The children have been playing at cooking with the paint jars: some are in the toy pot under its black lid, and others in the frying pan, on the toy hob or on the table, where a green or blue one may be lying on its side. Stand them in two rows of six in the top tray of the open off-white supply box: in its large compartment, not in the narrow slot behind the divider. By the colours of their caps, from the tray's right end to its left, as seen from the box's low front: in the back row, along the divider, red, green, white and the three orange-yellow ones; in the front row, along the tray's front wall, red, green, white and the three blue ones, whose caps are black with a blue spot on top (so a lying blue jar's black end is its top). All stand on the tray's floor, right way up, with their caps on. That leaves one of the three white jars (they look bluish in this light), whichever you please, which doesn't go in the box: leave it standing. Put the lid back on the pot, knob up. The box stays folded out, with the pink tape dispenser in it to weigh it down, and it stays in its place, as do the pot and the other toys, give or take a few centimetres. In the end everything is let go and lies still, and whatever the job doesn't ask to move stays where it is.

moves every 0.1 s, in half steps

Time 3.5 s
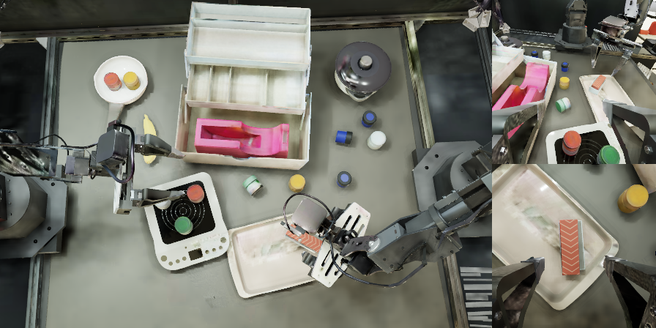C573 R540717280468592522448502415065 L478689303595532500496512599065

R507490512
R513478523500504500500
R531470557497508501490
R545472588496512502490
R559480617496518502486
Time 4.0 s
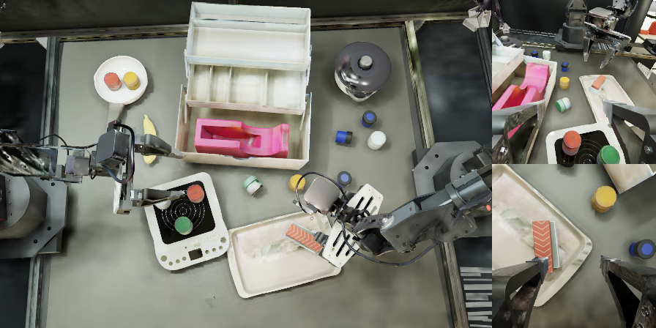C573 R546714290470592523444503417054 L478689303595532500496512599065

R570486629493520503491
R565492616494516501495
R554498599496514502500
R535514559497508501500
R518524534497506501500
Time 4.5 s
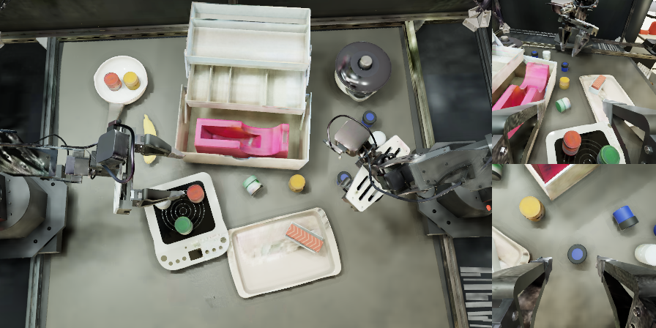C573 R558714312472593524436500423047 L478689303595532500496512599065

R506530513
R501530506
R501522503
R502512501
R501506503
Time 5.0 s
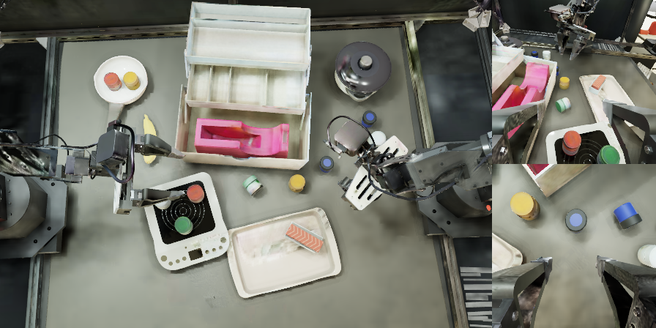C573 R558718312472593523436500423047 L478689303595532500496512599065

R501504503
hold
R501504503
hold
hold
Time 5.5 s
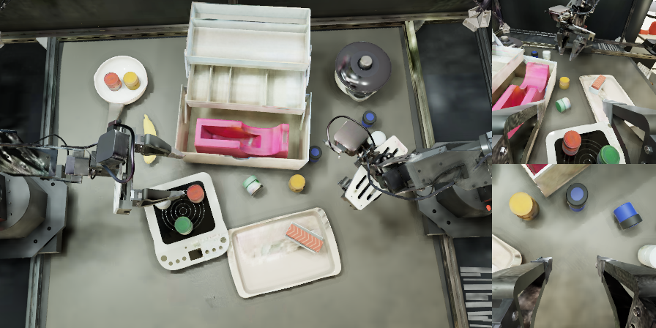C573 R558718313472593523436500423047 L478689303595532500496512599065

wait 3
R497488501498496499500
R495478504498492499500
R485470512498484499500
R471466514497478501500
R462472520497472501500
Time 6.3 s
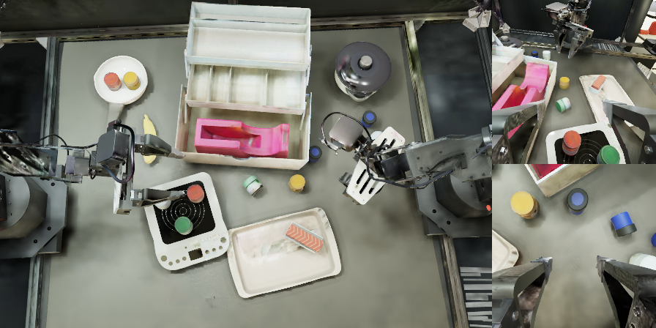C573 R557716315473594520446502416047 L478689303595532500496512599065

R460482524496470499500
R454484525496468499500
R453486526496468499500
R452482525496466499500
R451482527494466498500
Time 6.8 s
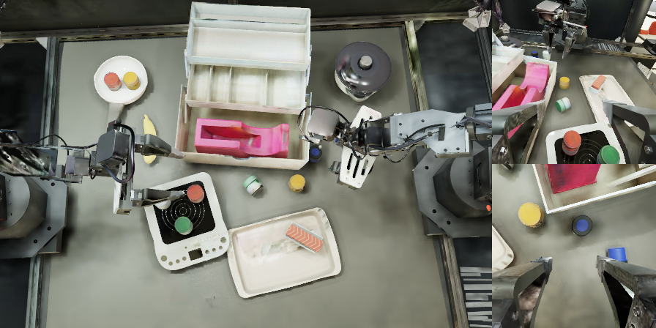C573 R550714321473596510472502404047 L478689303595532500496512599065

R452480525493466500500
R453482526493468500500
R458484523496472499500
R464488517497476501500
R476502508496484502500
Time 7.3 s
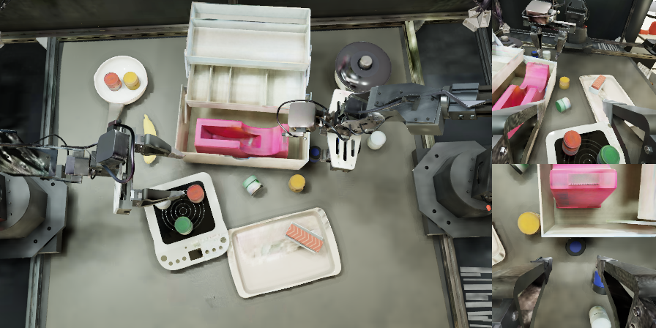C573 R544714326476597501495500400047 L478689303595532500496512599065

R483514503498492503500
R487520501
R494524498
R497516498
R498506499
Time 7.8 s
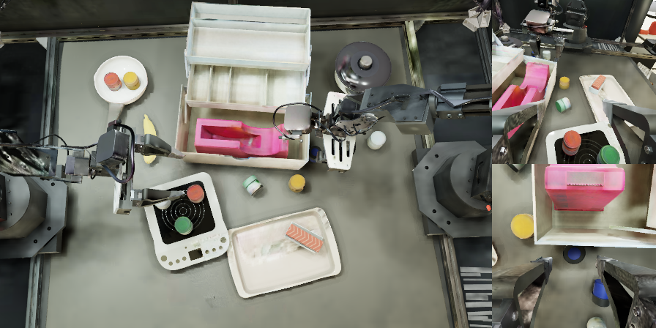C573 R543718327475597500496500400047 L478689303595532500496512599065

R497498498
R497496498
R498496496
R498496496
R498496499
R498496499
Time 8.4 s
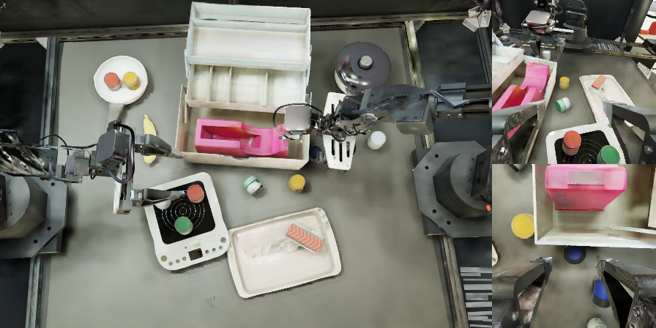C573 R543719326475597500497499400047 L478689303595532500496512599065

R497496501
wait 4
R499508502 L494500513507496504500
R498520503 L486500524513492506500
R499538502 L469498556527484518500
R502550501500500500500 L454498583535476526500
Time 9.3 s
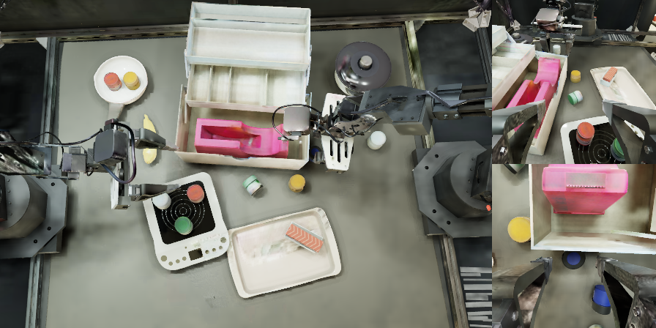C573 R542721327473596500497500400047 L474691309591540510489500599065

R502544501 L441494612540472541491
R503536499 L435490625536470551491
R506524499 L432482637525470563490
R507514497 L432480637514472569495
R507510497 L431488632490476573495
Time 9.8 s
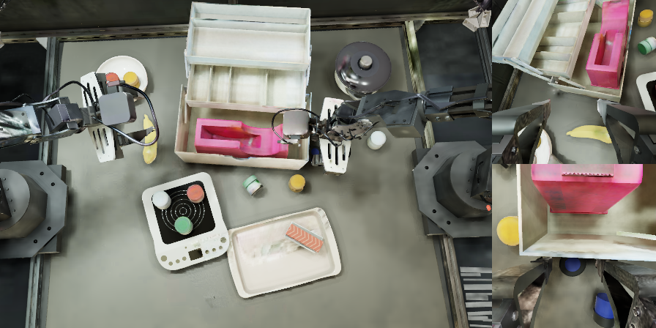C573 R541726327472596501497500400047 L457692337559571537479469593053

R506510499 L432502630478482576500
R504508498 L432526630460490570500
R506510499 L433544628450494560500
R504506498 L441564612450498539500
R503504499 L454576594456502523500
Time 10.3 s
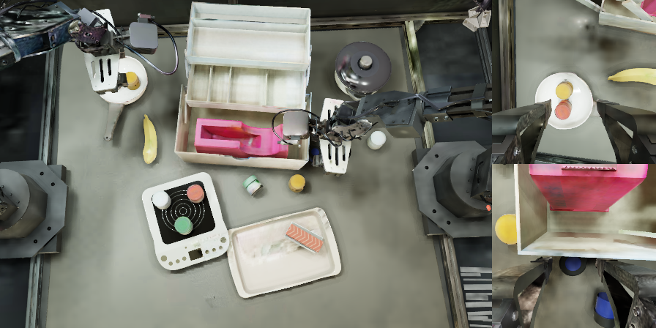C573 R542727327473596500497500400047 L441704363515598511486492599051

R500502500501500498472 L474580560473502508500
R500502500501500498472 L485578536486500500500
R500502500500500500484 L499556516
R498500499500500500490 L502538504
R498500499500500500490 L502516501
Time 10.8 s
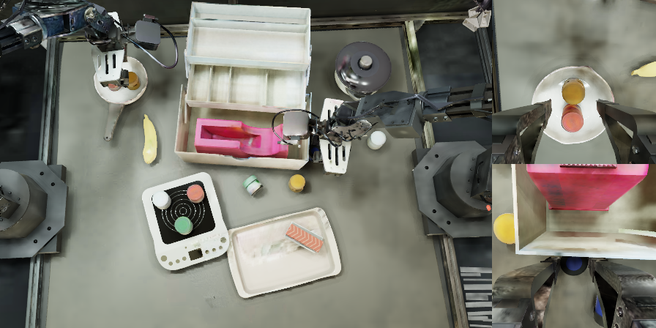C573 R542727327473596501497500400030 L438720369512599500486502599051

R501502498500498500490
R492482502501498503490 L503494499
R485464504501500506490 L502492501
R485432504 L502492501
R485404504503500507490 L502492501
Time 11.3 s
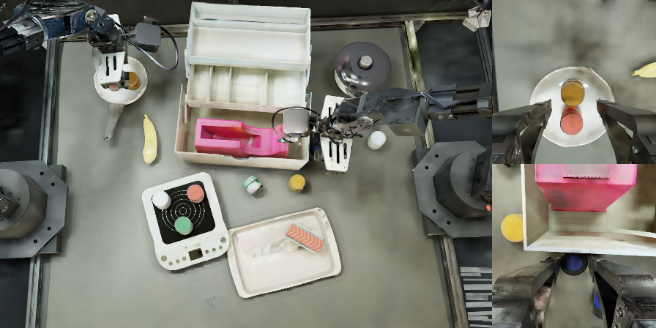C573 R542722327474596500497500400030 L438721369513599500486502599051

R491384503 L501490503
R493372500501500503490 L503490502
R486366507501504503490 L502494501
R479366513501508503490 L502496501
R456370533501520503490
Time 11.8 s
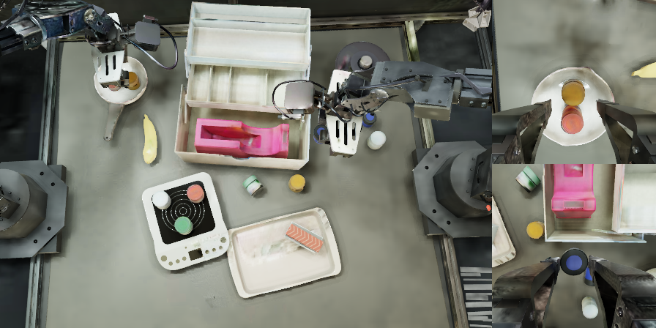C573 R540697329475597501493500400030 L438720369513599500486502599051

R438374553499532504490
R418398572501542506490
R406420586502550504490
R400446592502552504490
R397460592501552506490
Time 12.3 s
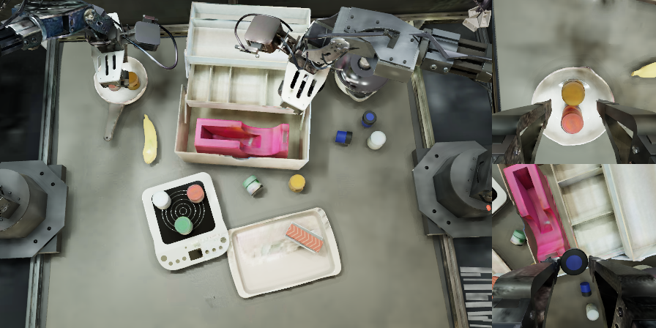C573 R522681344476597510460499408030 L438720369513599500486502599051

R398470595501552506490
R398472595503552507490
R400474595503552507490
R403472591503552507490
R418474580503544507490
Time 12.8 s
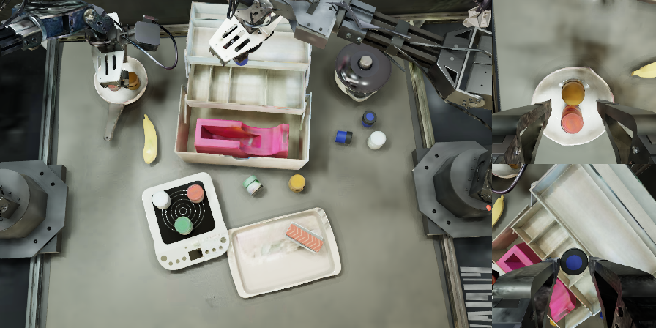C573 R501680363481596518427498431030 L438720369513599500486502599051

R432476570504538505490
R453490548506526506490
R473504533504516505490
R486504517503506507490
R492504512504502508490
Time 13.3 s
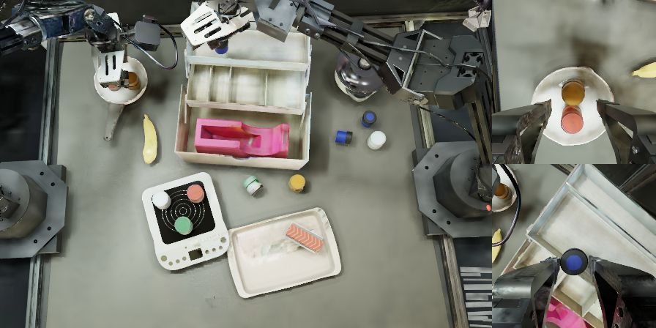C573 R492685370484596521418499442030 L438720369513599500486502599051

R498492511504502508490
R502484508504502505490
R503474507502502504490
R503474507
R503472507503502507490
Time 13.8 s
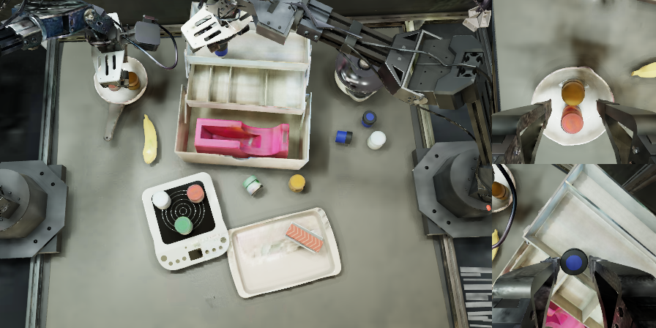C573 R492687370484596521418499442030 L438720369513599500486502599051

R500470507503502507490
R501472506503502507490
R502474504
R499476502
R500486500
